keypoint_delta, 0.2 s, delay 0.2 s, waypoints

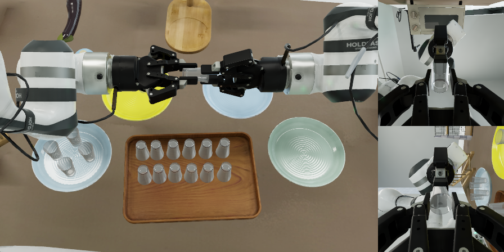R 51 657 489, -100 0 -2, 0 100 0, 33. L 21 656 490, 100 0 2, -2 0 100, 33. Camera 850, 2 87 49, 100 -2 0

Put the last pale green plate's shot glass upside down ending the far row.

R501499500499535500500469500 L501501499500498467499498532
